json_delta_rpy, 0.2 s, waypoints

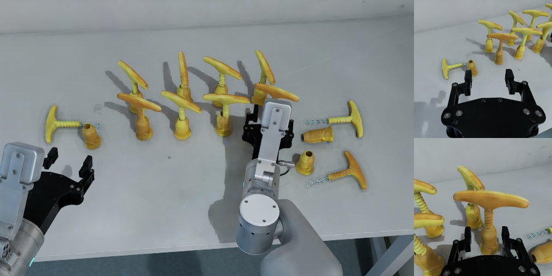R 704 -127 41, 95 -17 -25, -18 -98 -1, 45. L 536 197 167, 92 -24 -31, -26 -97 -1, 47. Camera 149 1 870, 52 -1 -85, -1 -100 1

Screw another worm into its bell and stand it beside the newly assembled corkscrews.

{"right": {"position": {"x": -8.6, "y": 1.0, "z": 9.6}, "rotation": {"roll": 0.1, "pitch": 0.0, "yaw": 0.0}, "grip": 0.65}, "left": {"position": {"x": -0.1, "y": -0.1, "z": -0.1}}}
